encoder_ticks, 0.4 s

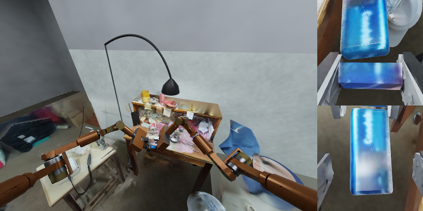R joints 143 -96 -106 -65 43 89 -43, 557 15 229, 6 50 -87, 99 -11 0, 42. L joints 41 80 -43 -73 -81 61 50, 558 66 211, -9 -70 -71, -99 11 2, 26. Base. Camera 68 -2 875, 85 0 -52, 0 -100 0
3679,957,844,1308,2542,3063,1553,42,2515,2960,1562,1220,1125,2739,2613,26,0,0,2048

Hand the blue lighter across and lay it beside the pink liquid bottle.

3653,1024,876,1217,2549,3133,1601,42,2592,2884,1523,1122,1227,2679,2454,0,0,0,2048
